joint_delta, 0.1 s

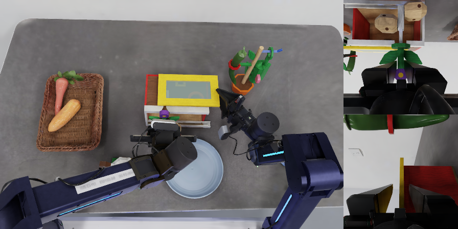R joints 4 112 35 79 -36 -91, 433 -168 132, 76 65 0, 1 -1 -100, 31. L joints -62 95 64 -12 -54 -38, 317 5 173, 90 0 -44, 0 100 -2, 13. Camera 11 10 865, 43 -3 -90, 0 -100 4

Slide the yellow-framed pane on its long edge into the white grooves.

R508507512493515502499 L500500500500500500487
